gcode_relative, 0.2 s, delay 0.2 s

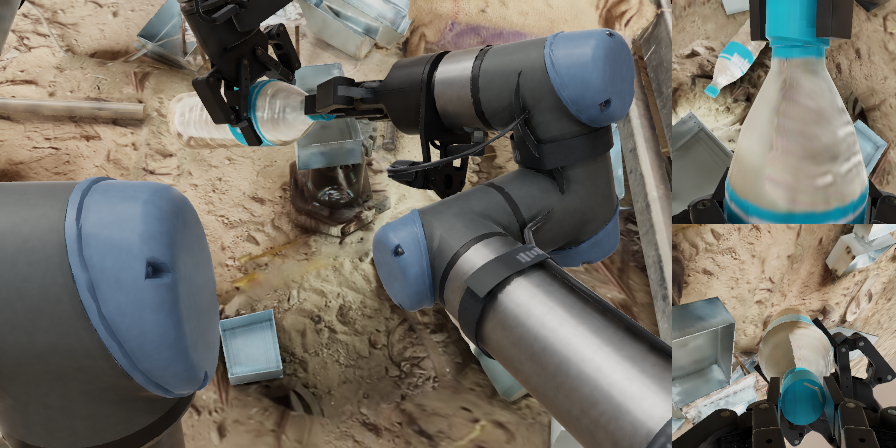R 514 -33 347, 45 67 -59, -36 74 57, 31. L 552 26 276, -40 -40 -82, -80 60 9, 74. Camera 4 -7 879, 55 -5 -83, -3 -100 4

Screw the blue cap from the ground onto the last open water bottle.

T1 G91 G1 X-0.2 Y-0.1 Z-0.4 A0.0 B0.0 C0.0 S55.5
T2 G91 G1 X1.0 Y2.0 Z-0.2 A0.2 B-0.2 C0.1 S34.1
